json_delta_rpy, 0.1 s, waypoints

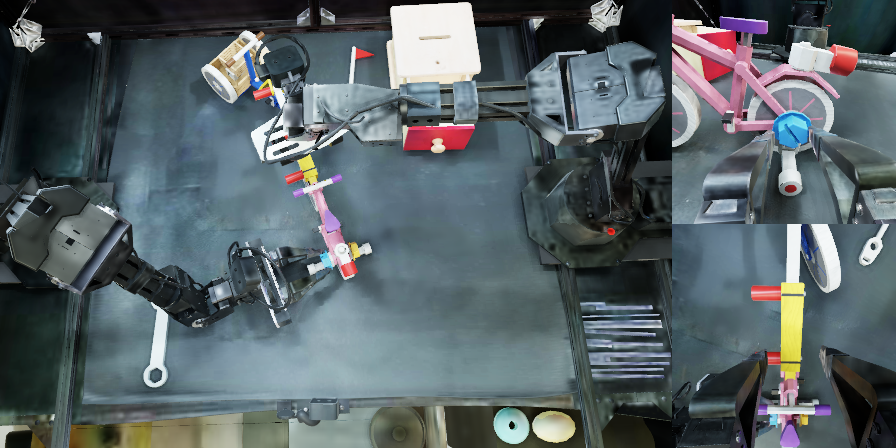R 79 19 169, 28 14 -95, 37 -93 -3, 44. L -80 0 41, 33 -94 0, -94 -33 8, 28. Camera -290 -27 914, 30 0 -95, -3 -100 -1

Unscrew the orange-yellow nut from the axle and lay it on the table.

{"right": {"position": {"x": -4.1, "y": -5.1, "z": 28.1}, "rotation": {"roll": 10.0, "pitch": -3.8, "yaw": 10.2}}, "left": {"position": {"x": -4.8, "y": -1.3, "z": 19.1}, "rotation": {"roll": -0.1, "pitch": -0.2, "yaw": -0.2}, "grip": 0.00}}
